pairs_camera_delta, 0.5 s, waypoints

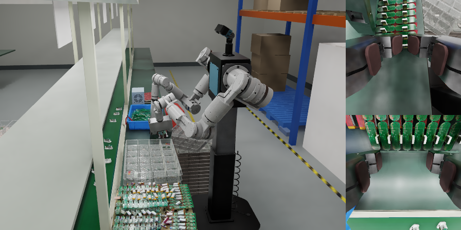R -161 156 2309, -10 94 33, 7 34 -94, 101. L -68 170 2225, 5 50 86, 99 -15 3, 17. Camera 955, 0 -94 -34

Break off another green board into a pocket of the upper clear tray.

R: position x=+0 y=+0 z=+0 rotation rx=+0.0 ry=-0.1 rz=-0.1 | L: position x=+3 y=+0 z=+1 rotation rx=+0.0 ry=+0.0 rz=+0.1 grip=-1
